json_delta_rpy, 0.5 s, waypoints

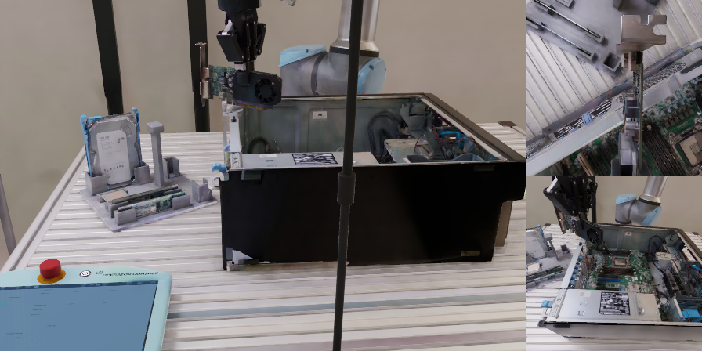R 405 -177 260, 4 6 -100, -83 56 0, 15. Camera 1336 -261 463, -92 11 -39, 12 99 -1

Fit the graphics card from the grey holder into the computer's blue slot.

{"arm": {"position": {"x": 37.3, "y": 105.5, "z": 6.9}, "rotation": {"roll": 1.1, "pitch": -2.1, "yaw": 31.4}, "grip": 0.00}}
